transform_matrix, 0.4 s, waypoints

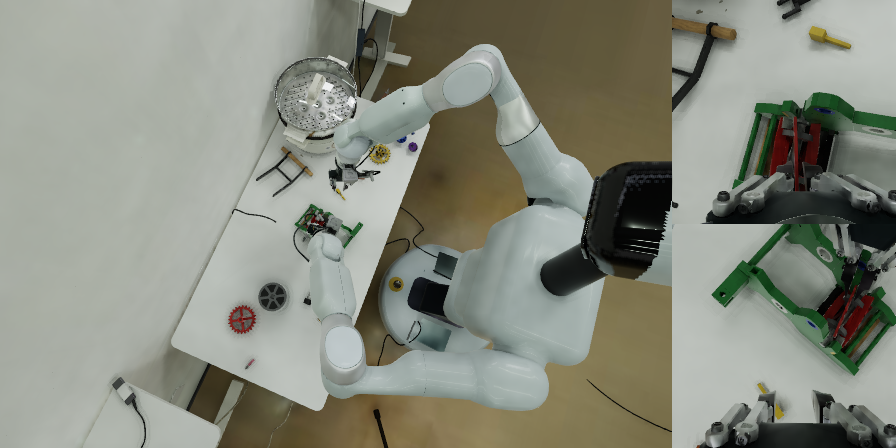R 534 -166 155, 5 19 -98, 91 39 12, 33. L 562 -29 81, 28 -37 -89, -95 1 -31, 10. Camera 390 213 1336, 9 -21 -97, -93 -37 0
right matrix: -0.409 0.911 0.047 0.534 0.899 0.394 0.190 -0.166 0.155 0.120 -0.981 0.155; gripper: 0.033
left matrix: -0.122 -0.952 0.282 0.562 -0.929 0.010 -0.370 -0.029 0.350 -0.307 -0.885 0.081; gripper: 0.010

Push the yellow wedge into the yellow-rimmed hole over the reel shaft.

right matrix: -0.703 0.696 0.144 0.535 0.703 0.711 -0.002 -0.186 -0.104 0.100 -0.990 0.114
left matrix: -0.121 -0.952 0.282 0.562 -0.929 0.008 -0.371 -0.029 0.351 -0.307 -0.885 0.081; gripper: 0.008
